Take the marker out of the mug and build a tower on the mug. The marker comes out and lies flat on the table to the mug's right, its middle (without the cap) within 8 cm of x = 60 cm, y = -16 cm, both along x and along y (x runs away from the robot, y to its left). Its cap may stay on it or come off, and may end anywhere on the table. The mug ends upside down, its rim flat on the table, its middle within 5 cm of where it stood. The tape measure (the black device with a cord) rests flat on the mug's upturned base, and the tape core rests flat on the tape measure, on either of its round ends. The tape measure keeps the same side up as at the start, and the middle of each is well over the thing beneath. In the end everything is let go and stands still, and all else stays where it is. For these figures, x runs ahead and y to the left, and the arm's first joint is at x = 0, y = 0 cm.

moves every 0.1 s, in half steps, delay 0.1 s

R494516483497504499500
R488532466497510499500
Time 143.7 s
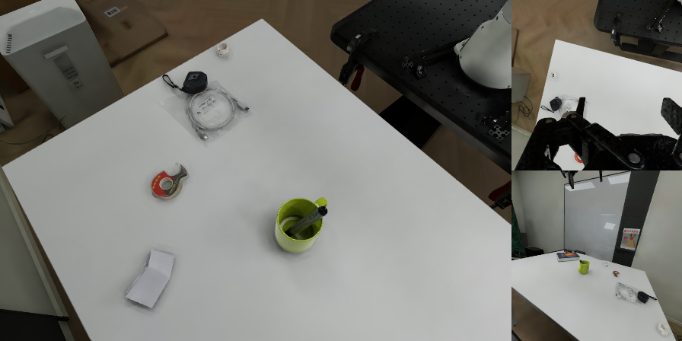C563 R546551376496593535581524446087e649486415

R481552447495514498494
R476564432494518496494
R472570425494520496495
R471568423494522496500
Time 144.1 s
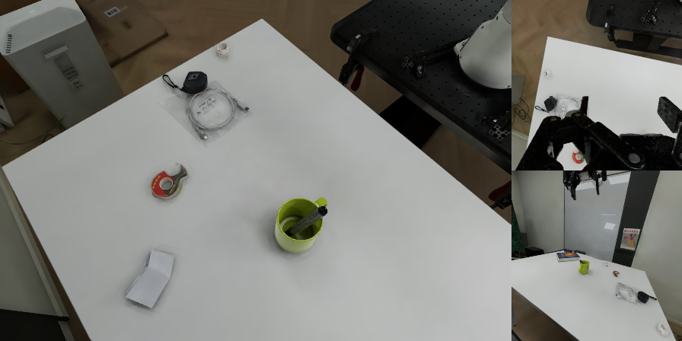C563 R544560369499594533577521440081e644485411

R469564419492524497500
R469562417492524497500
R475540439495518498500
R475540439496518500492
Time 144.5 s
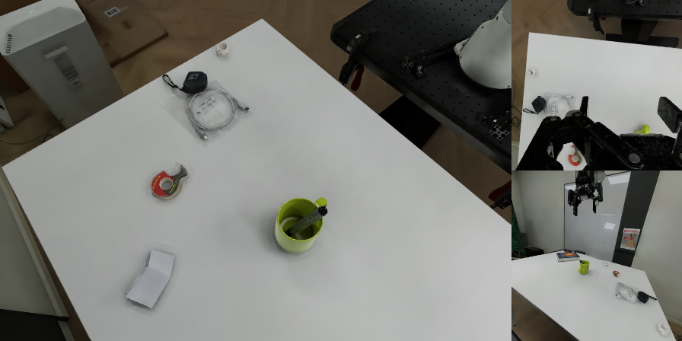C563 R541570359505595530572518433081e636484405

R472544434493520499492
R472552425493522499494
R475540441495516498500
R474544437495516498500
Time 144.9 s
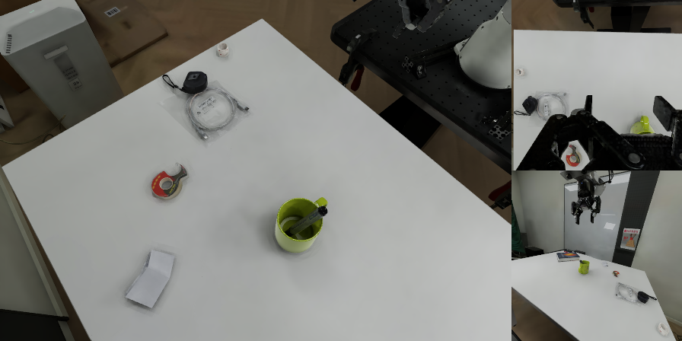C563 R538578352508596527567515427073e629485400

R471548432493520499500
R469554424493522499500
R476540438495518498500
R476544436495518498492
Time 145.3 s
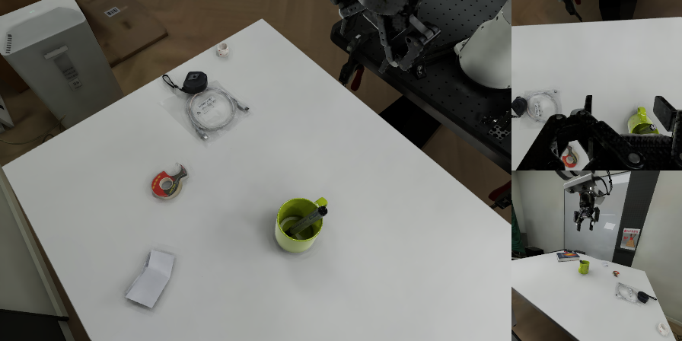C563 R535585344511596524561513422073e622486394

R474548433495520498492
R469554424493522499493
R475542439495516498500
R474546437495516498500
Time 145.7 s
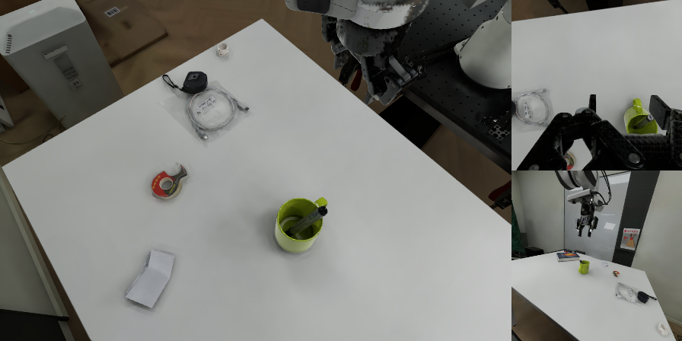C563 R533592337513597521556510418065e616488389

R471550432495518498500
R469556424492522497500
R476542438495518498500
R474546437495518498492
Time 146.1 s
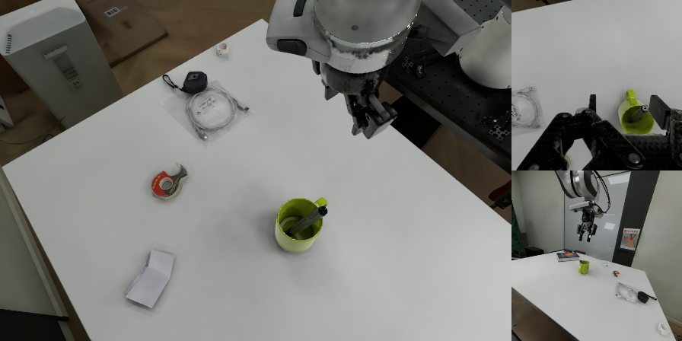C563 R530601328517597517549507413065e609492383

R473548431495520498492
R470556421492522497494
R476544436495518498500
R475550439495518498500
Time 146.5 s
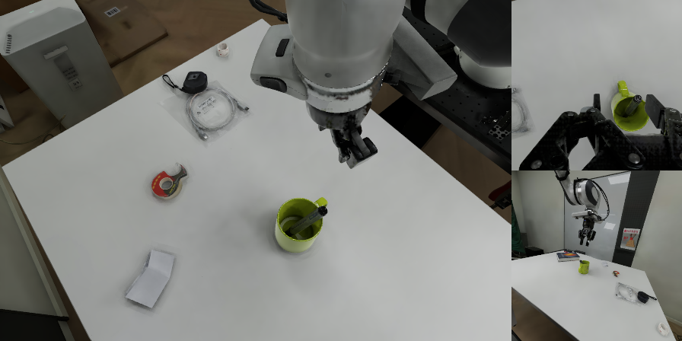C563 R527609320519597513543504410057e603496378

R476556436495518498500
R475564430495520498500
R479550443495516498500
R486554453497512499495
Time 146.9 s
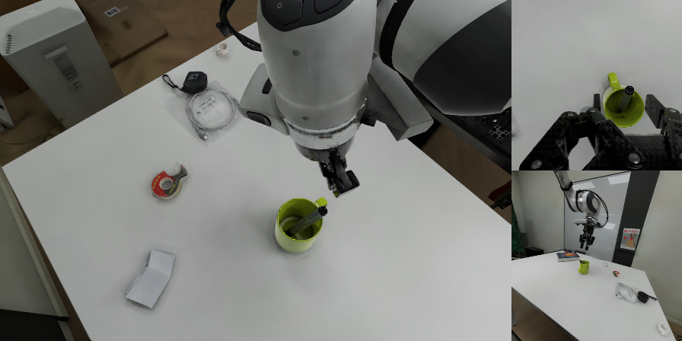C563 R525617313521597510536501407057e597501374

R491552464497510499495
R494550470497510499495
R496546473497510499500
R497538475498510501500
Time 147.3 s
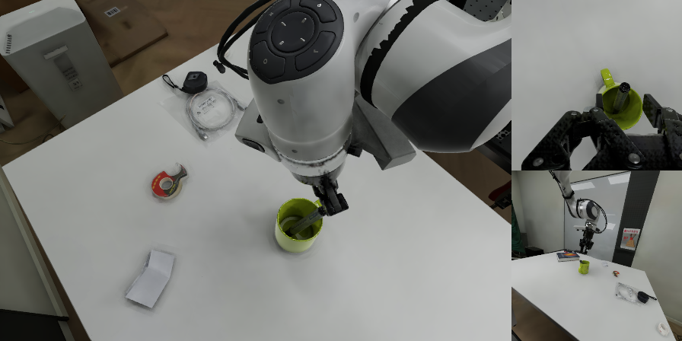C563 R525626310522597508534500406052e594505370

R496526478498508501500
R497520481498506501500
R498514483498506501500
R499514485498506501500
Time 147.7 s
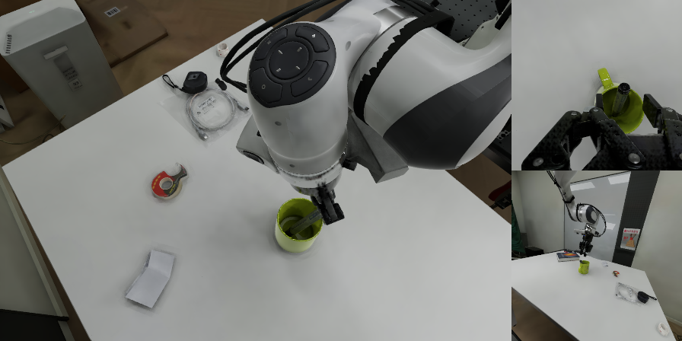C563 R525630309523597508533500405052e592507369

R500516487498506501500
R501518488
R502518490
R502512490
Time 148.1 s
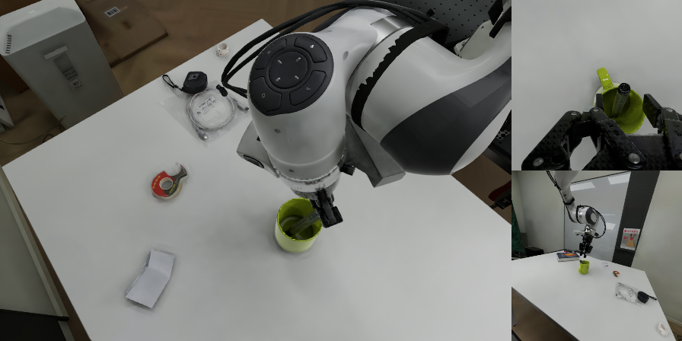C563 R525632309523597508532500405052e591508368

R502508490
R502502490
R502500490
R502498490
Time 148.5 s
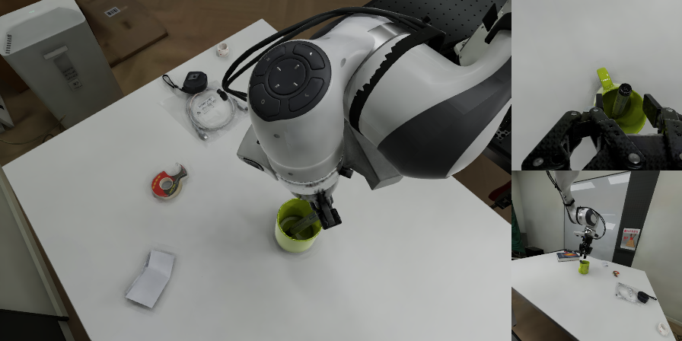C563 R525633309523597508532500405052e591508368

R502498490
R503498492
R502500495
hold
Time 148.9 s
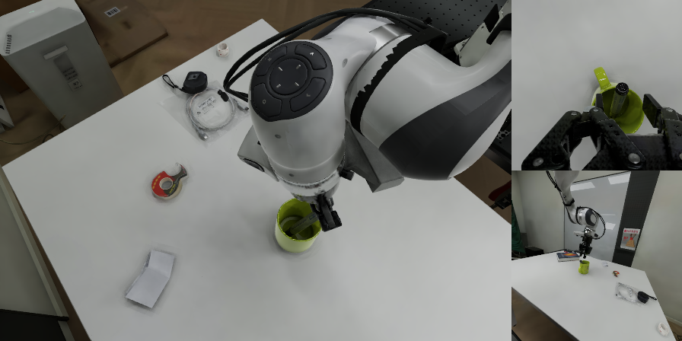C563 R525633308522597507531500405052e591508368

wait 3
R506522499500498500500
R510542497500496500500
R513554498
R513556500
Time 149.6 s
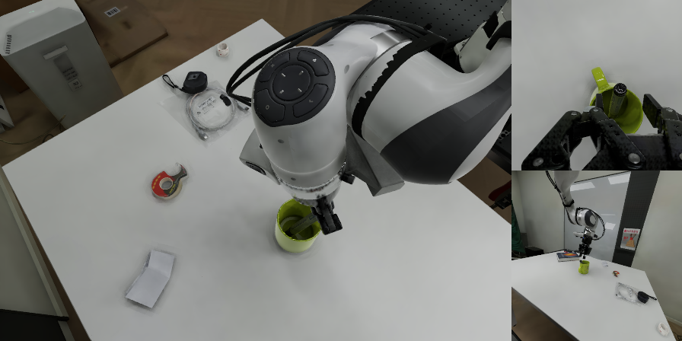C563 R526637307522597507531500405052e590509367

R512548503
R509538505
R506522504
R504510503
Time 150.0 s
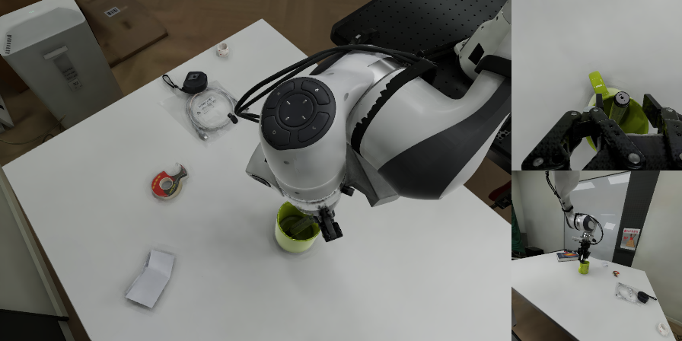C563 R527644307522597507531500405052e589512365

R504504503
hold
R502500504498496501460
R502500504498496501460
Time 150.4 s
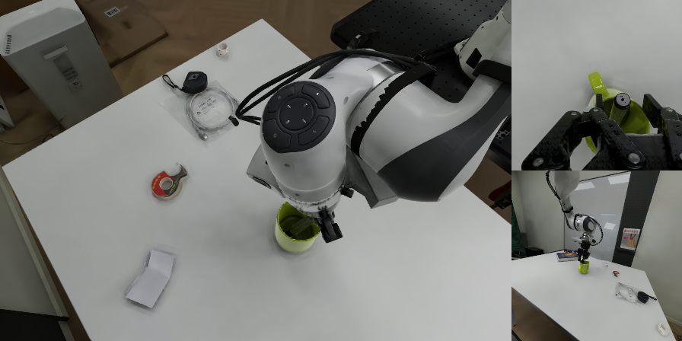C563 R527644307522597507531500405049e589512365

R503500505500496500460
R503498505500496500461
R503498505500496500471
R503498505500496500481
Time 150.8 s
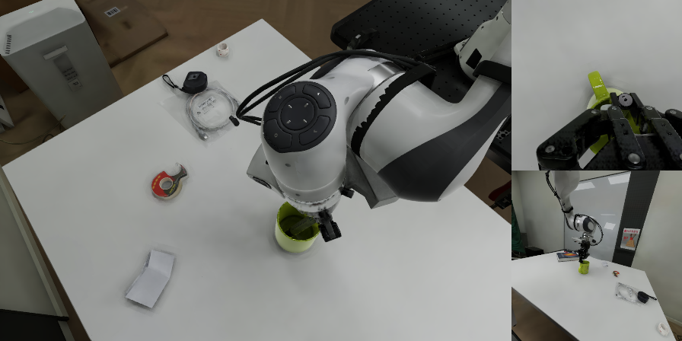C563 R527644307522597507531500405018e589512365

R503498505500496500481
R503498505500496500481
R503498505
R503498505
R503498505
R503498505
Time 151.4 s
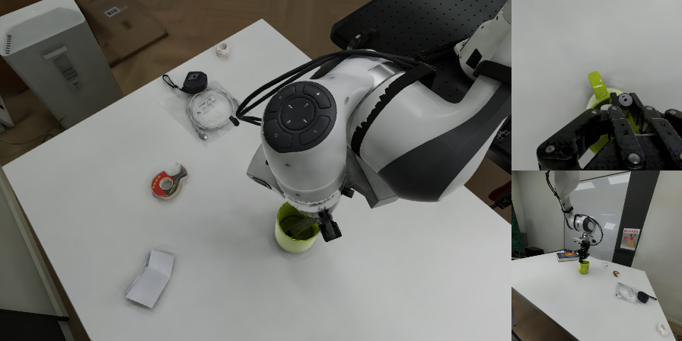C563 R527644307522597507532500405018e589512365

R510478506
R515458508
R523426511
R531398514
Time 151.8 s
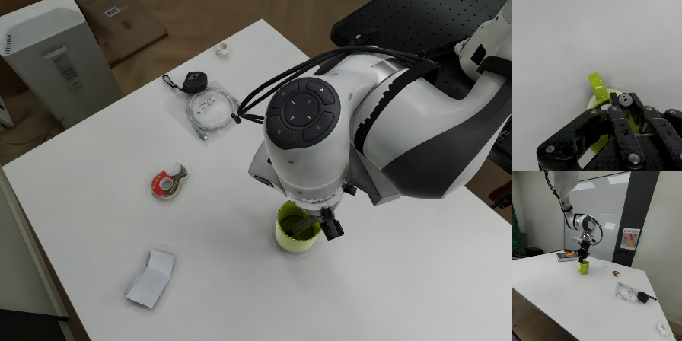C563 R528642307521598506533499406018e591509367

R539372516
R545356520
R541372520
R536394520
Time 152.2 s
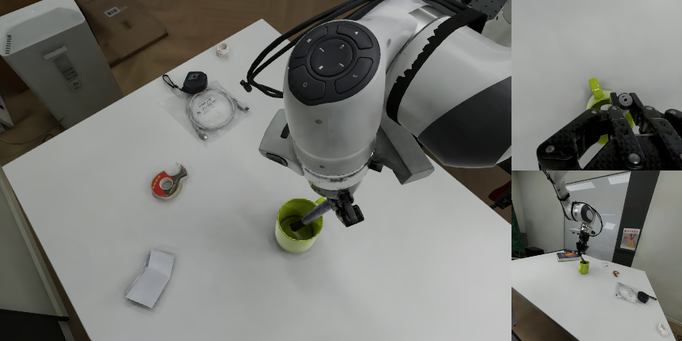C563 R532627308521598506534499406018e597503371

R528434515503506496490
R519466511503506496490
R512486507505506496490
R509494505505506496490
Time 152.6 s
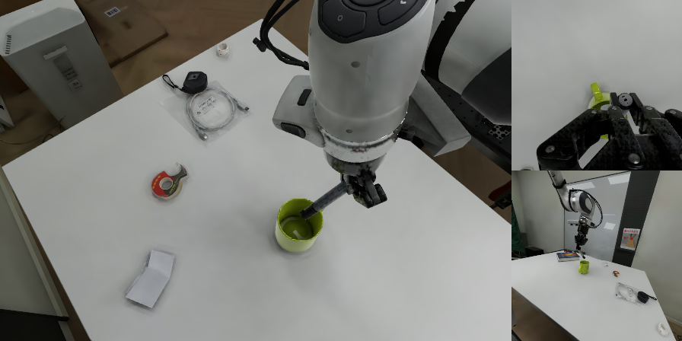C563 R535616310520598506535498406018e602497375

R505494502503506496490
R504492500503506496490
R502490499504506498490
R502490499504506498490
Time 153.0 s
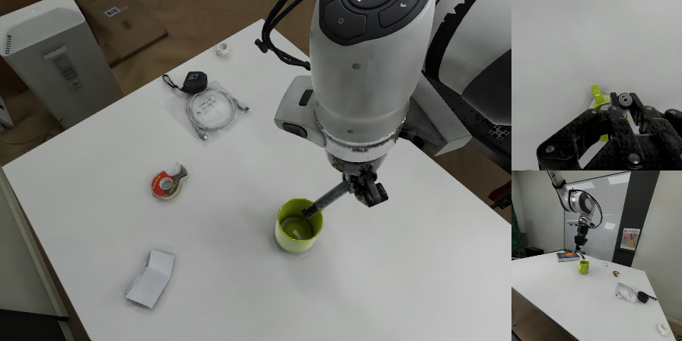C563 R535617310521598506535499406018e603497375

R502490499504506498490
R502490499504506498490
R502490499504506498490
R502490499504506498490
R499490498
R498492496
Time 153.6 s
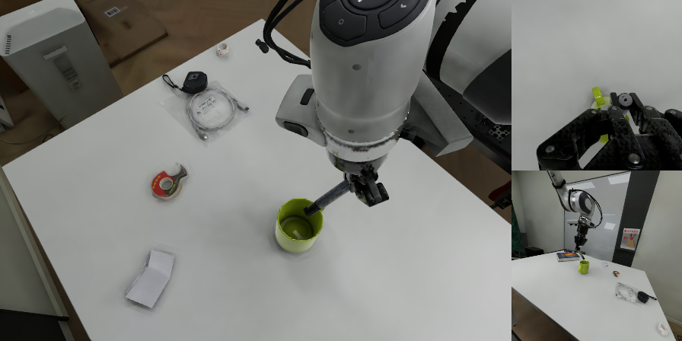C563 R536617311522597507533499406018e603497375

R496494495
R496494495
R496494495
R476494510494494510490
R458492523488490521490
R437502540481484534490
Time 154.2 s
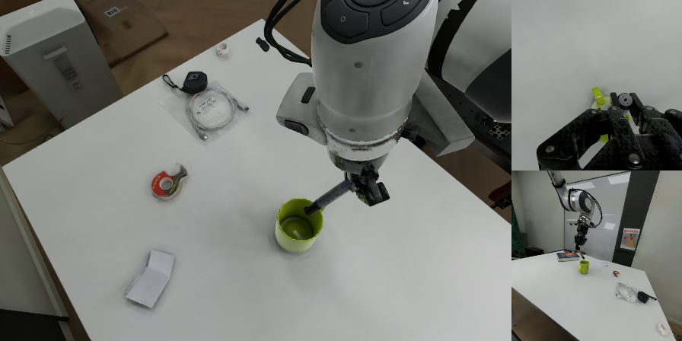C563 R534616310519598506533499406018e604496377

R429514559475478541490
R429532568475476544490
R432544571475474544490
R452536557481480534490
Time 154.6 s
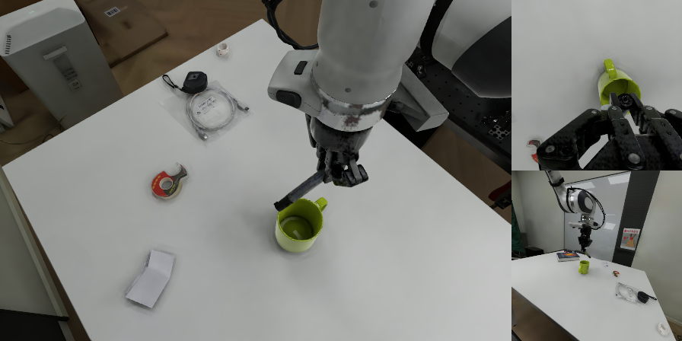C563 R523620317499600494541495409018e606494381

R458542552485480532490
R455548544483480533490
R453548541484480530490
R452560543484482530490
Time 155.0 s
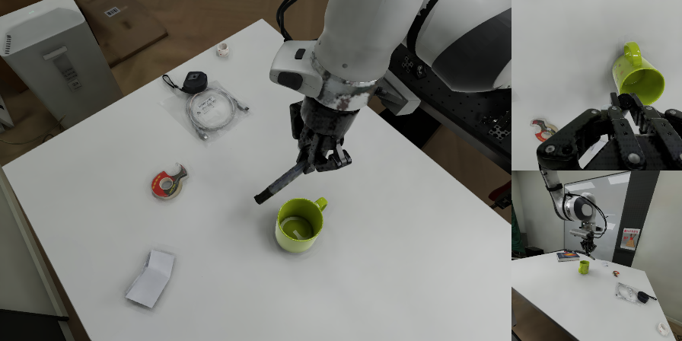C563 R517626324484598485550495413018e604494383

R446570540484482530490
R444580536482482531490
R441586538482482531490
R439590539483484533490
